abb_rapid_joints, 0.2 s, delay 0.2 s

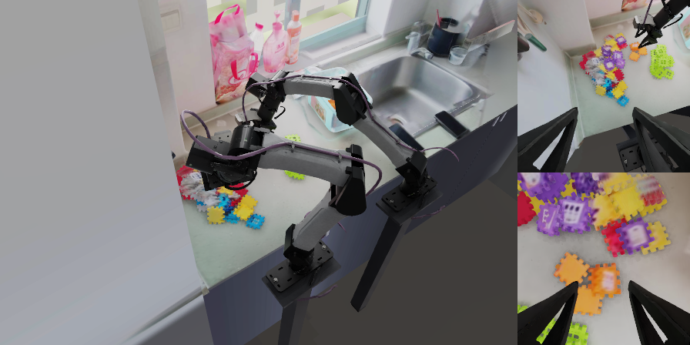R joints 23 151 134 -59 -23 -53, 488 49 50, 6 45 -89, 98 -19 -3, 67. L joints 47 68 79 -82 33 59, 219 328 297, 58 -18 -79, -30 -95 0, 72. Camera -376 655 1093, 52 -38 -76, -58 -81 1
T_ROB_R: MoveAbsJ [22.9,150.5,134.0,-59.4,-23.1,-52.9], vmax, fine, tool0;
T_ROB_R: g_MoveTo 66.6;
T_ROB_L: MoveAbsJ [46.8,68.4,78.6,-81.8,33.4,59.0], vmax, fine, tool0;
T_ROB_L: g_MoveTo 71.9;

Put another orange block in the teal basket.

T_ROB_R: MoveAbsJ [22.9,151.0,130.7,-55.6,-22.8,-53.5], vmax, fine, tool0;
T_ROB_R: g_MoveTo 67.5;
T_ROB_L: g_MoveTo 71.6;
